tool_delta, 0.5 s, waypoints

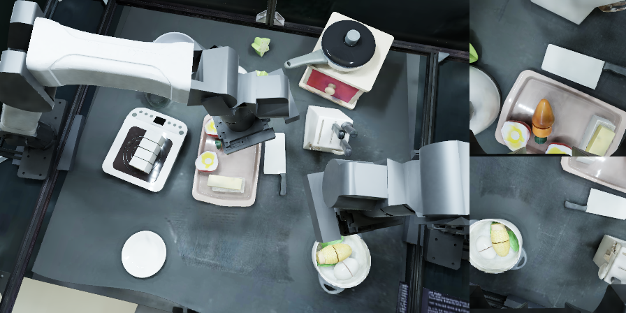R 228 532 54, -9 100 1, -18 -3 98, 44. L -20 615 192, 21 98 5, 29 -1 -96, 55. Camera 712, -1 97 24, 100 1 0

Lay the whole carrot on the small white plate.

R453695442481518563501 L503496506502500496499
